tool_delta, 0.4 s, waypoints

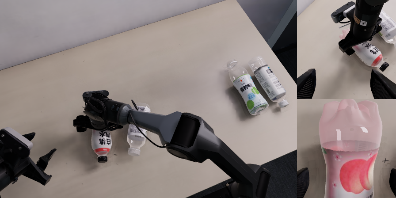R -165 903 329, -12 99 12, 99 11 12, 98. L -275 693 200, 33 65 68, 81 17 -56, 63. Camera 945, 0 90 43, 100 0 0

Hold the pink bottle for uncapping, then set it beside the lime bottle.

R506498514503501500501 L500500500500500500501
